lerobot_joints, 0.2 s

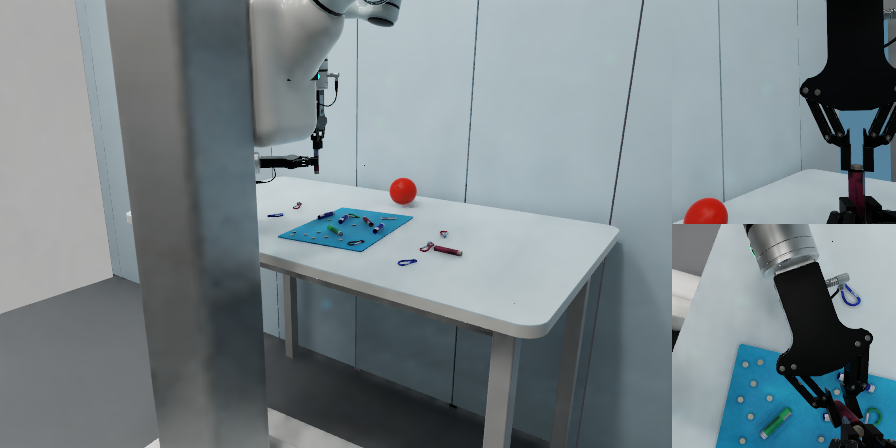R joints 99 112 -127 -62 -106 -92 151, 268 72 215, 0 0 -100, 94 33 0, 10. L joints 14 -118 105 49 40 75 -31, 263 81 172, 63 -78 0, -78 -63 0, 12. Camera -765 -737 390, 78 57 -28, 59 -81 -1
{"right_j1.pos": 98.5, "right_j2.pos": 112.4, "right_j3.pos": -127.3, "right_j4.pos": -61.9, "right_j5.pos": -105.5, "right_j6.pos": -91.8, "right_j7.pos": 151.2, "right_grip.pos": 16, "left_j1.pos": 14.0, "left_j2.pos": -117.5, "left_j3.pos": 105.4, "left_j4.pos": 48.6, "left_j5.pos": 39.8, "left_j6.pos": 75.1, "left_j7.pos": -30.8, "left_grip.pos": 20}

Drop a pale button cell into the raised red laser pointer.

{"right_j1.pos": 98.5, "right_j2.pos": 112.4, "right_j3.pos": -127.3, "right_j4.pos": -61.8, "right_j5.pos": -105.5, "right_j6.pos": -91.8, "right_j7.pos": 151.2, "right_grip.pos": 37, "left_j1.pos": 14.0, "left_j2.pos": -117.5, "left_j3.pos": 105.4, "left_j4.pos": 48.6, "left_j5.pos": 39.8, "left_j6.pos": 75.1, "left_j7.pos": -30.8, "left_grip.pos": 0}
